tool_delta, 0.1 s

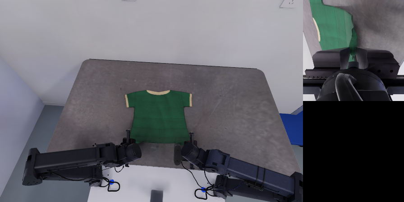R 174 836 297, -19 75 64, 2 65 -76, 11. L -82 834 306, 23 75 62, -7 65 -75, 12. Camera 972, 1 83 55, 100 -1 0

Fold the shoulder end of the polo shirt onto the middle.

R502552516502500503489 L494550517503498497488
